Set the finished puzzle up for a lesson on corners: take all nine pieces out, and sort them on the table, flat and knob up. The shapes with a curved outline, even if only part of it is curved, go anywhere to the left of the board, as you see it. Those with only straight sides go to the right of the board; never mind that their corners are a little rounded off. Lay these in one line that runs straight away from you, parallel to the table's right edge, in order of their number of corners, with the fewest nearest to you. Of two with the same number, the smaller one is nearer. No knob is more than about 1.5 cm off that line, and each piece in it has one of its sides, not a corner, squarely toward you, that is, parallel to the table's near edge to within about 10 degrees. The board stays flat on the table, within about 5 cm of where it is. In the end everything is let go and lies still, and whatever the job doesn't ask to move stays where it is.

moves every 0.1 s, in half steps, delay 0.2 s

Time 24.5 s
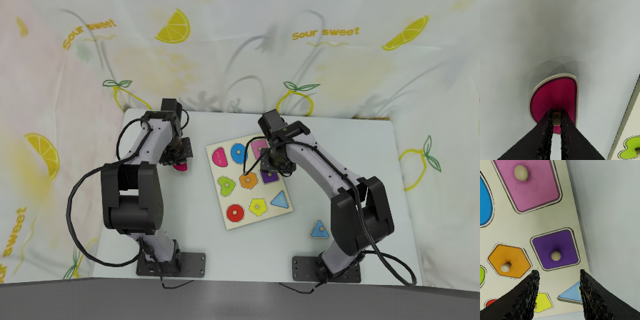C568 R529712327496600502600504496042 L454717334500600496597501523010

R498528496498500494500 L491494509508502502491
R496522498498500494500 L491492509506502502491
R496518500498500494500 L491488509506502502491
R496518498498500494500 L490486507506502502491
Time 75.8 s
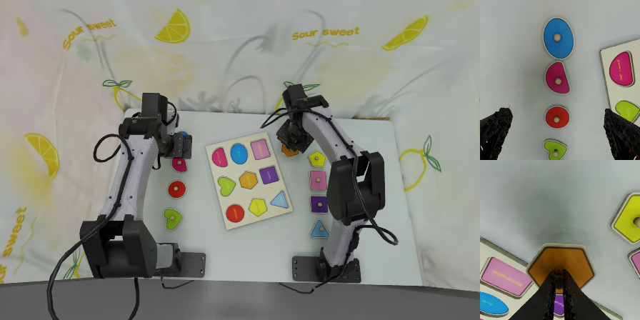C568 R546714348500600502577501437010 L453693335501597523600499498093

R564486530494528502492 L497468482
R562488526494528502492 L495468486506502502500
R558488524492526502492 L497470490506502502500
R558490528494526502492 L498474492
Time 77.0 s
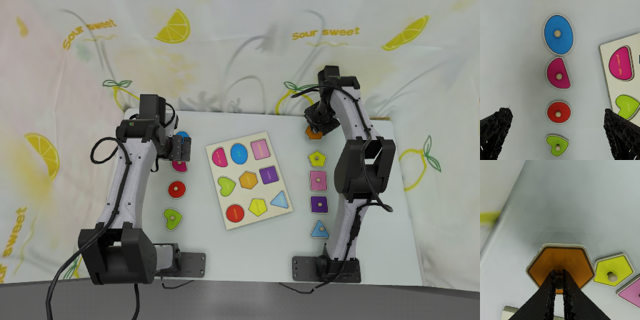C568 R568714363500600501555501416010 L452691333501597523600500496093

R510516493496504502492 L498482498
R510520493496504502492 L498488502
R510522497 L498492506
R510518499 L498492506
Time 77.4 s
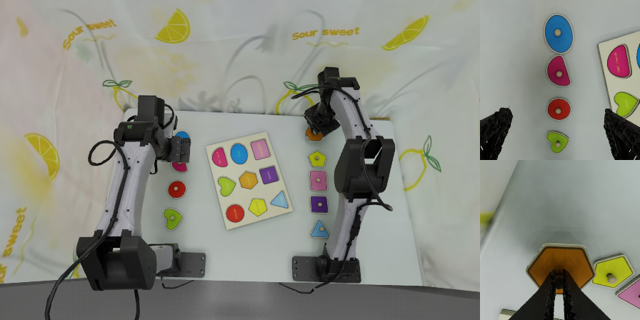C568 R568716362500600500554500416010 L452689331501597524600500496093

R510512499 L498492508
R510506501 L498492508
R510504499 L498492508
R510504499 L498492508
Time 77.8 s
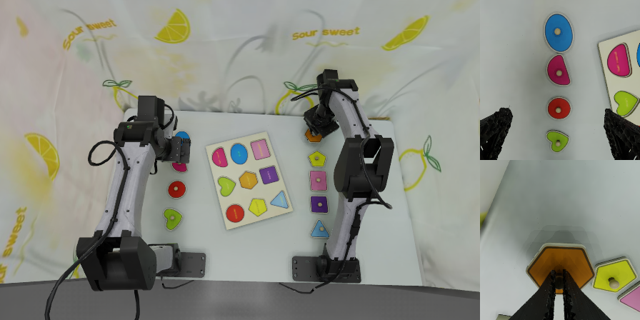C568 R568718362500600499554499416010 L452689331501597524600500496093

R510504499 L498492508
R510504497 L498492508
R510504497 L498492508
R510504497 L498494508
R510504497 L498496506
R510504497
R508502500
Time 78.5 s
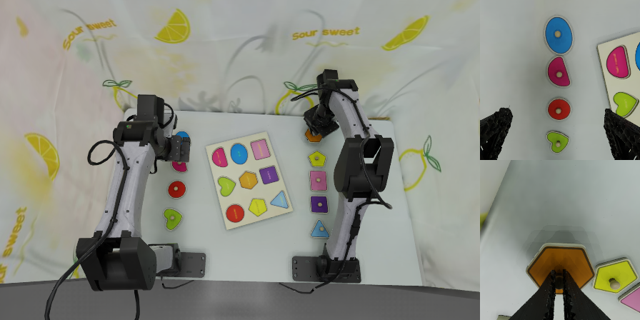C568 R568718362500600499554499416009 L452688331501597525600500496093

hold
hold
R496500500
R496498500
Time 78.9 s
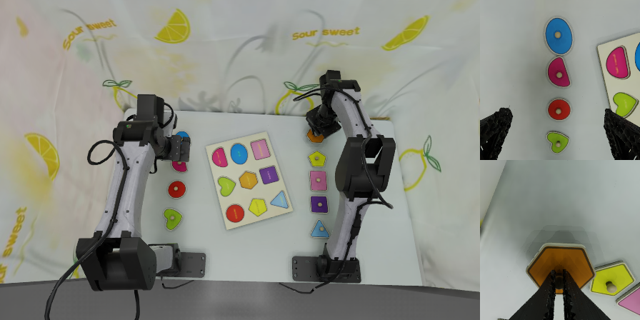C568 R570719362500600499553499415009 L452688332501597525600500496093

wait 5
R502508502
R508520503
R510528503
R512534503502498500492
R508530502
R504524504
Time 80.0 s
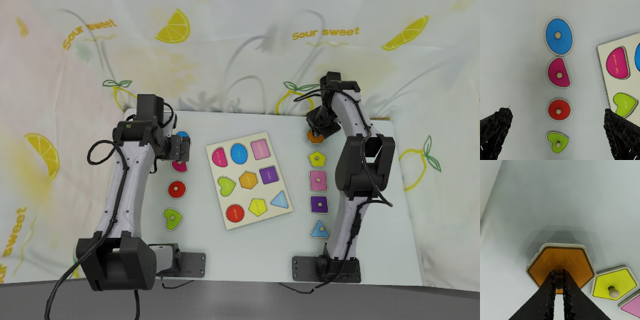C568 R571721362500600498552499415009 L452688332501597525600500496093

R502528508
R502534506
R502530504500496500515
R502522502500496500515
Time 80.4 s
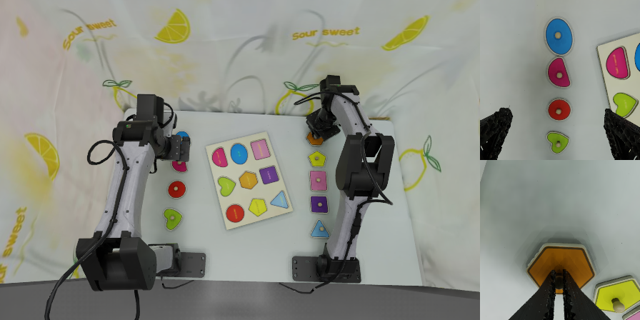C568 R571724362500600499552499414010 L452688332501597525600500496093

R502522500498496500513
R500522500
R498522500
R498522500
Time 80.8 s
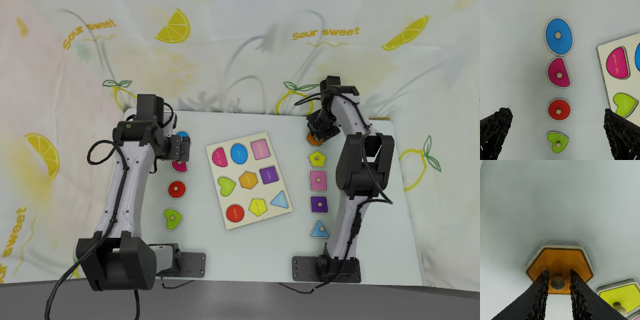C568 R571725362500600499551499414023 L452688332501597525600500496093

R498494500
R500470500
R500452494502486498540
R499436486504478498540
R497418454506468496540
R496394428510462495531
R494376396512456493521
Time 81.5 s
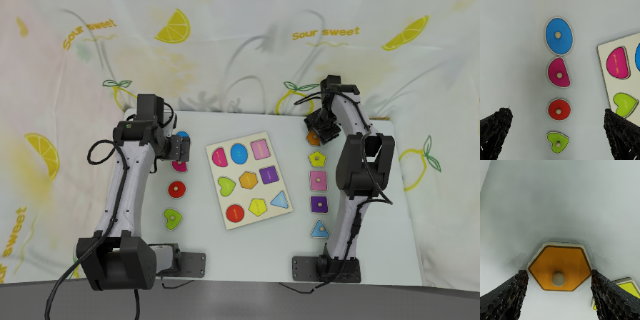C568 R571723362500600499555499416068 L452688332501597525600500496093

R495372386516452493506
R496384378513450491500
R496394378511450489500
R498406396509452489500
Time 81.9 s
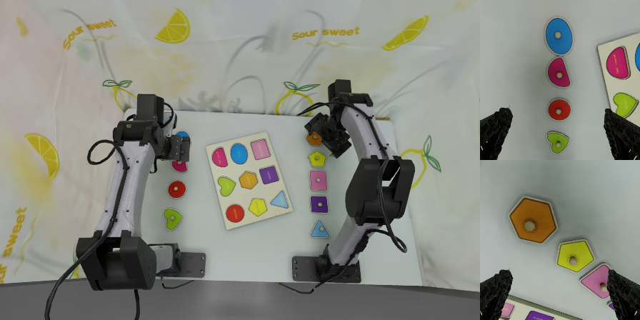C568 R571708347500600504568503426093 L452688332501597525600500496093

R499414412507454490500
R498432440503460490500
R499448456501466490500
R500466470499474490500
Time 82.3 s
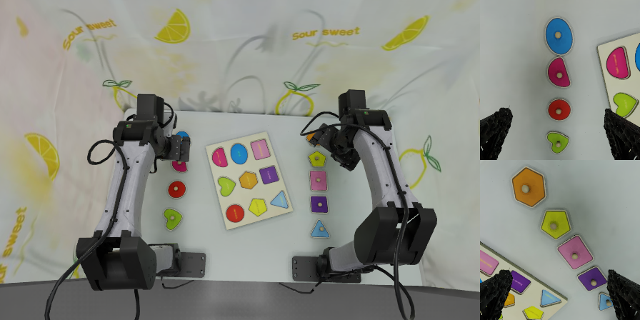C568 R570694333500599512580507440094 L452688332501597525600500496093

R501472480502482492500
R499472486503486492500
R499470488505488492500
R501470490505490492500
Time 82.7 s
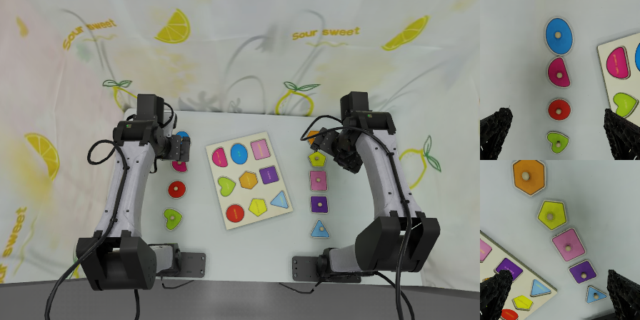C568 R570692330500600510585505447094 L452688332501597525600500496093

R502470492506490494500
R502470492506490494500
R502470492508492494500
R502470494508492494500
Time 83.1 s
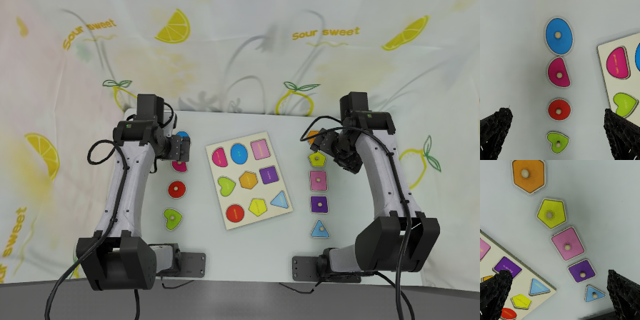C568 R570692329500600509585505448094 L452688332501597525600500496093

R502470494508492494500
R502470494508492494500
R502470494508492494500
R502470494508492494500
R502474494506492494500
R500482498504494496500
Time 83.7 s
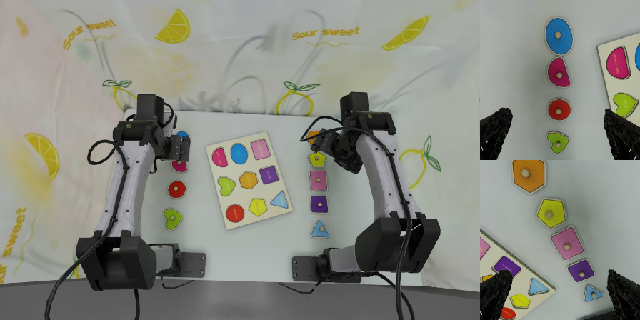C568 R570691329501600510586504449094 L452688332501597525600500496093

R500490500
R500496502
R500496504
R500496504
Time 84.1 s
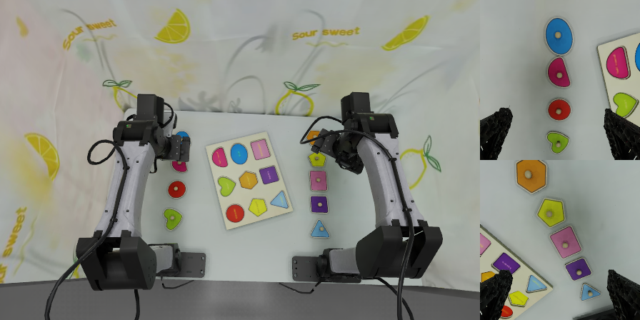C568 R570689328502599511587504451094 L452688332501597525600500496093

R500496504
R500496504
R500496504
R500496504
R500496504
R500496502
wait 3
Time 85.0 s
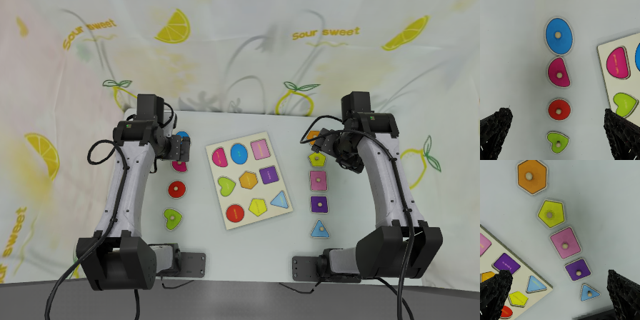C568 R570688328502599512587504452094 L452688332501597525600500496093

hold
hold
hold
hold
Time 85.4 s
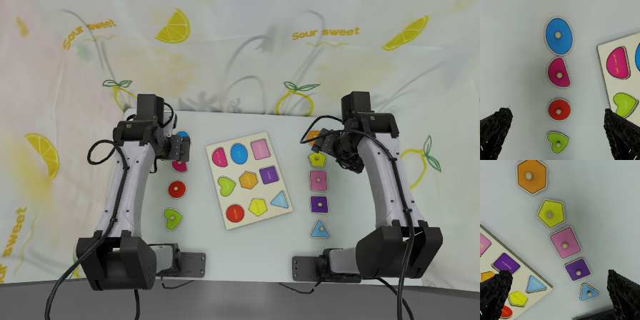C568 R570688328502599512588504452094 L452688332501597525600500496093

hold
hold
hold
hold
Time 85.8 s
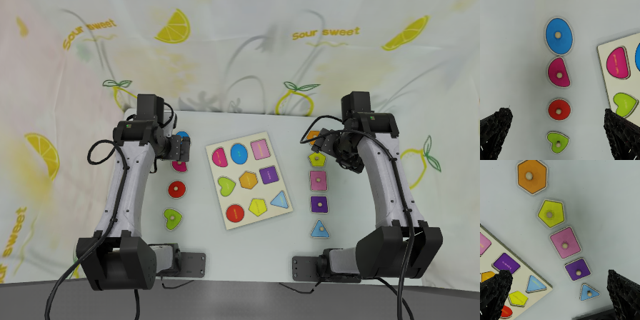C568 R570688328502599512588504452094 L452688332501597525600500496093

hold
hold
hold
hold
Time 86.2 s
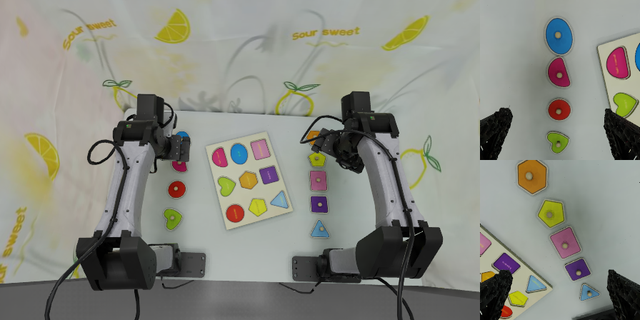C568 R570688328502599512588504452094 L452688332501597525600500496093

done
